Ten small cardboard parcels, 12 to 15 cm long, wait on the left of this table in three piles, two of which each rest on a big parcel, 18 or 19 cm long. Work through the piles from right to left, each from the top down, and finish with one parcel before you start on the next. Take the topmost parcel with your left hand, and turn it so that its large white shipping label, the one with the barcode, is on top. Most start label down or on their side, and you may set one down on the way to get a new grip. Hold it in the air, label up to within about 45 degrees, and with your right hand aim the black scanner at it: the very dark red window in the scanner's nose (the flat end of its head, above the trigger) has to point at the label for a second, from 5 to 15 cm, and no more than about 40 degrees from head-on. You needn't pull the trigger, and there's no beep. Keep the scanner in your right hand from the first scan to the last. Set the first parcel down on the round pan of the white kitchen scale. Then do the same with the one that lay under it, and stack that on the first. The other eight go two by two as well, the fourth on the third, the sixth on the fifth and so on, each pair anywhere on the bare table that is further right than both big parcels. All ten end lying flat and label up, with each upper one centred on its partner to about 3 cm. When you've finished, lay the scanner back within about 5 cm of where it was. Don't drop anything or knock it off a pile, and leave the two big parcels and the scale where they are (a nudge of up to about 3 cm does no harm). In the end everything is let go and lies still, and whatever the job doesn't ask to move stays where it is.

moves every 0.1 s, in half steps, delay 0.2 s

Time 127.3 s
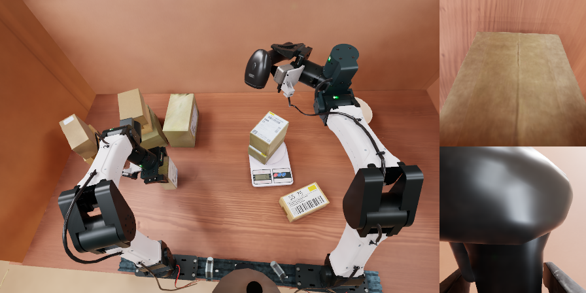C560 R526606383422494562521404518055 L437679328530595503494498600074

L499524492492492495490
L499526492492492495490
L499522492492492495490
L499514492494492495490
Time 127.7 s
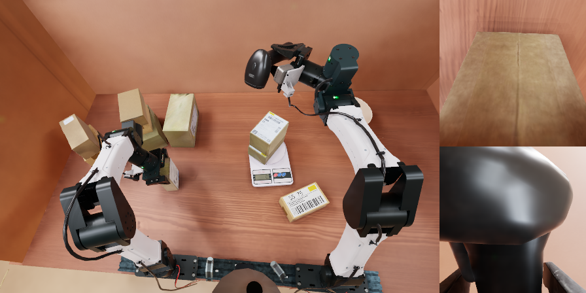C560 R526606383422494562521404518055 L437683328531595503493500600074

L499510494494492497490
L499508494494492497490
L499506494494494497490
L499506494494494497490
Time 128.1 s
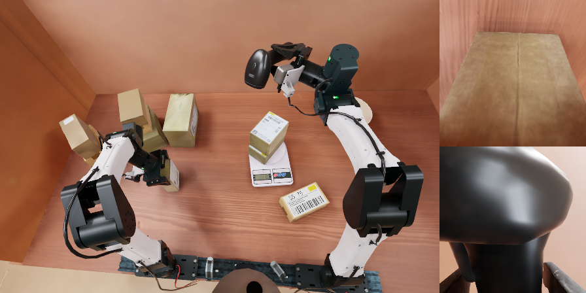C560 R526606383422494562521404518055 L437683328532595502492500600074

L499506494494494499490
L500504496
L500502496
hold
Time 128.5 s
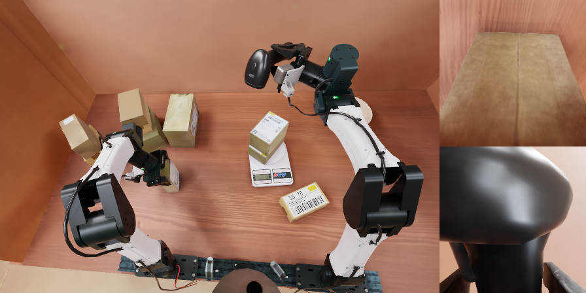C560 R526606383422494562521404518055 L437684328532595502490502599074

hold
hold
L500500500500500500520
L500500500500500500520
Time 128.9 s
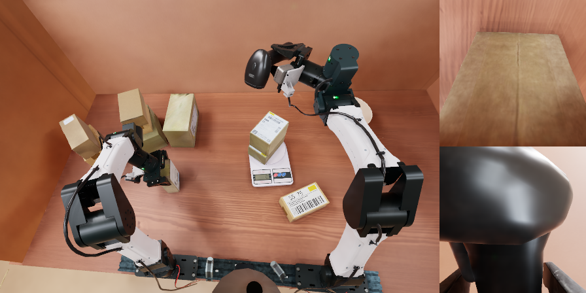C560 R526606383422494562521404518055 L437684328532595501489502599077

L500500500500500500512
hold
hold
hold
